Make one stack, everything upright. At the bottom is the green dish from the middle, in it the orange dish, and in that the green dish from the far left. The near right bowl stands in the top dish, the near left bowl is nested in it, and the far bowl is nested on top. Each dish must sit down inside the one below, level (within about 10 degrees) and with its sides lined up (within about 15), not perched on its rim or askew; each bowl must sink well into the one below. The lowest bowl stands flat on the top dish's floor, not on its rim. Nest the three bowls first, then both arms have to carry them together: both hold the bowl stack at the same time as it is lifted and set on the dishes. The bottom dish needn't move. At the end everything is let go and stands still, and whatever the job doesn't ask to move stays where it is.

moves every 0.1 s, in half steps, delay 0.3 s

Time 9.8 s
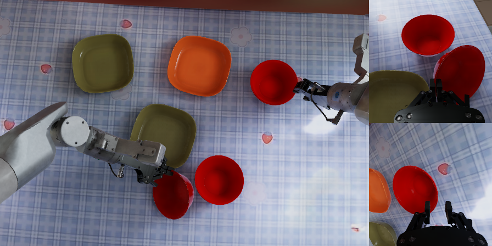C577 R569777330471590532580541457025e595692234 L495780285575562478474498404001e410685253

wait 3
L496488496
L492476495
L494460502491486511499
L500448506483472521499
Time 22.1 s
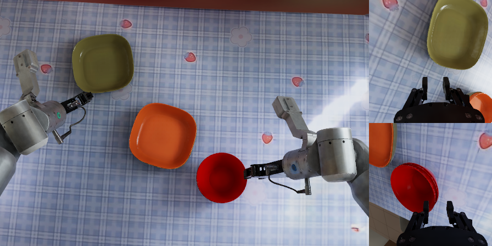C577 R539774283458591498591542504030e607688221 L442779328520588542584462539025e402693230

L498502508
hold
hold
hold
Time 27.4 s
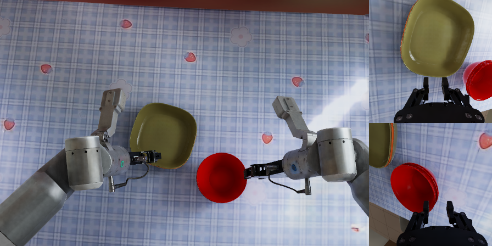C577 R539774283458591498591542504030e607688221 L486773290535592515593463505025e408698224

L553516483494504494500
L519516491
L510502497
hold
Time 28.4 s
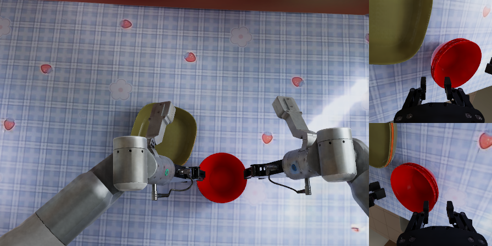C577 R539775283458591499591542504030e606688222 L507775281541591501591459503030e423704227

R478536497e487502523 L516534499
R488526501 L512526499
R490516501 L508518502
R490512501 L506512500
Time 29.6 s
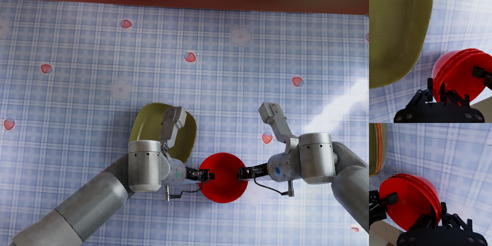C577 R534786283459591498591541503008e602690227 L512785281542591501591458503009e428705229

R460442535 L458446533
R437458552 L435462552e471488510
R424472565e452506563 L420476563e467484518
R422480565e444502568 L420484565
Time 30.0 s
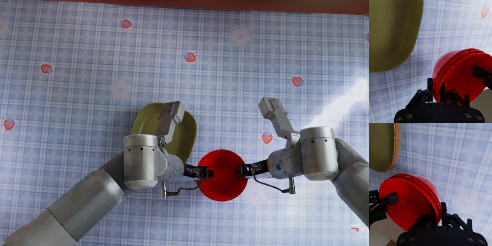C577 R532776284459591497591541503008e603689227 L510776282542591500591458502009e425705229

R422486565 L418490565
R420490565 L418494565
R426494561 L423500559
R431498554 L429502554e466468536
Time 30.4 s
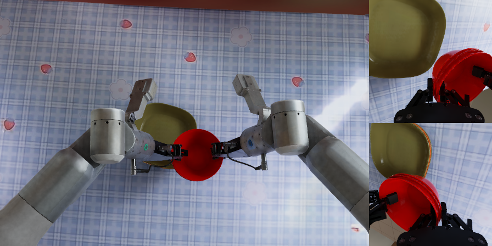C577 R518772295459591497591541503008e593690238 L496771293542591500591458502009e419701233

R452502539 L448508539e470470532
R469508524 L465512524
R485506511 L483510509
R494500504e501490512 L490504503
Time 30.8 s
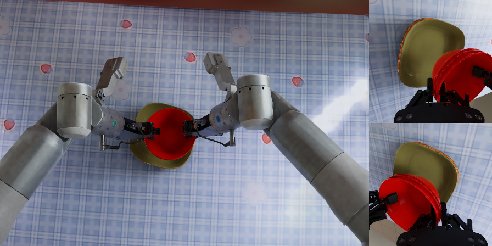C577 R505772305459591497591541503008e580691247 L483771303543590501590457503009e414697238

Re507490510 L494502500
L496502500
L496502500
hold
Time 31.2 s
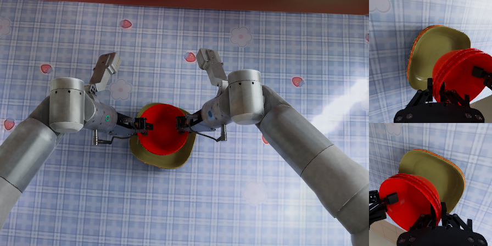C577 R501773307459591498591541503008e576690250 L479772306542591501591458503009e412695240

hold
hold
hold
R498508500 L496512500
R498518500 L496522498
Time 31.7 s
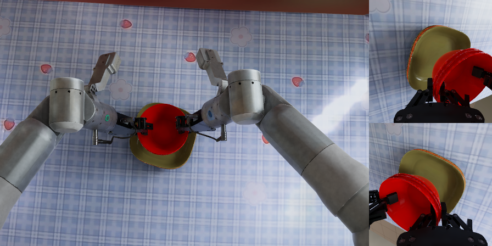C577 R501773307459591498591541503008e576689251 L479772306542591501591458503009e412695240

R498532498 L496534496
R500540498 L498544496e501494514
R500536498 L498540496e499490516
R496526498 L494528498
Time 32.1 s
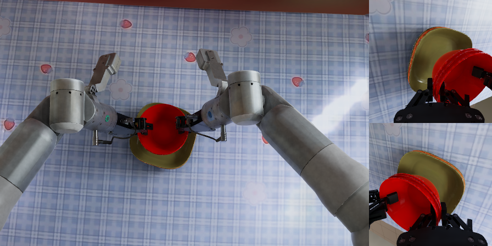C577 R501775308458591498591542503008e576689251 L479775307543591501590457502009e412695241

R498518500 L496520498
R500514500 L498518498
R500508500 L498512498
L496506498
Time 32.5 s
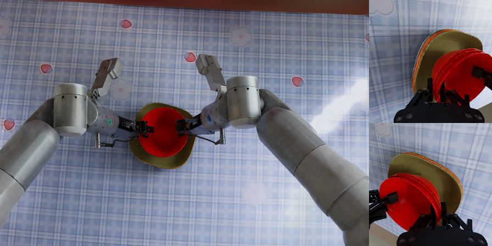C577 R501782307458591498591542503008e573690252 L479781306542591501591458503009e413694243

L496504496
L496504496
L496506496
L498506496
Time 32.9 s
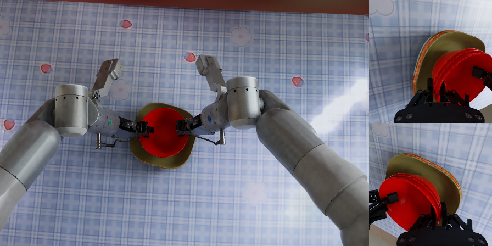C577 R501783308458591498591542503008e572690252 L479782306542591501590457503009e413694243

L498504496
L498504496e496494504
R500500498500500500517 L496504496498500502516
R500498498500500500517 L496502496498500502516e498500500
R508486500500500500513 L492486498500500500513
R516472501 L494468500
R532442502 L474438502
R544416501 L460414500
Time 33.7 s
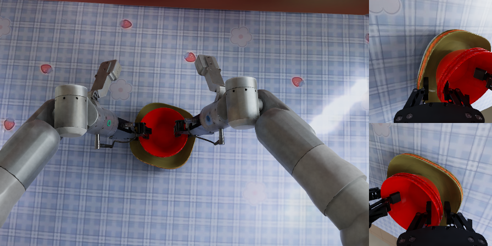C577 R501783308458591498591542503021e572690252 L478783306540591501591460503022e413694244

R570424504 L434422506
R586444501 L418440507e432446494
R576470499e566470490 L430464506e446450499
R552484499e546472497 L448478507
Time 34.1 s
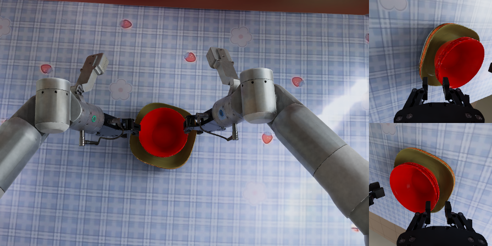C577 R508770307458591498591542503023e582688250 L471770306541591501591459503024e404690241

R528492500 L482490499
R510496499 L498494500
L508494500
L506496500
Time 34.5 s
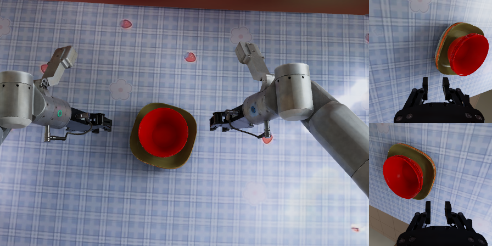C577 R521764307458591498591542503023e593684248 L458764307541591501591459503024e395682240

L506496500
L506496500
L504498502
hold
hold
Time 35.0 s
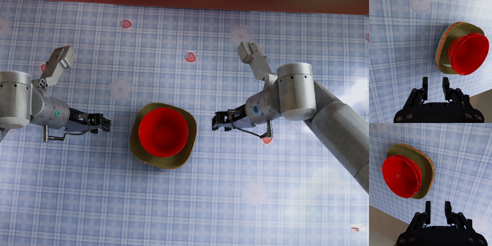C577 R521763307458591498591542503023e594683247 L458764306541591501591459503024e395682239

hold
hold
hold
hold
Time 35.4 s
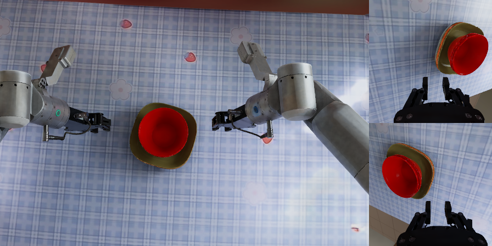C577 R521763307458591498591542503023e594683247 L458764307541591501591459503024e395682240

hold
hold
hold
hold
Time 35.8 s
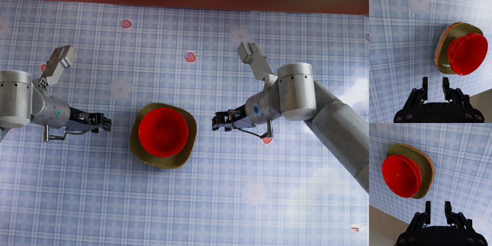C577 R521763307458591498591542503023e594683247 L459763307542591501591458503024e395682240

hold
hold
hold
hold
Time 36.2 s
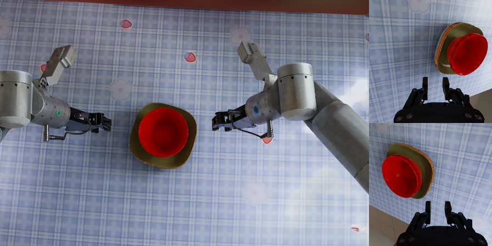C577 R521763307458591498591542503023e594683247 L459764307542591501591458503024e395682240

hold
hold
hold
hold
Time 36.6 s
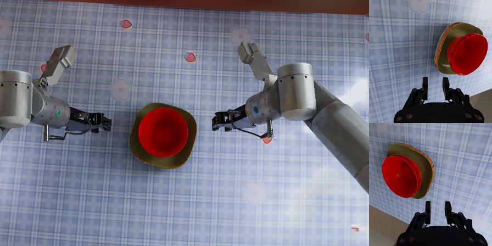C577 R521763307458591498591542503023e594683247 L459764307542591501591458503024e395682240

done
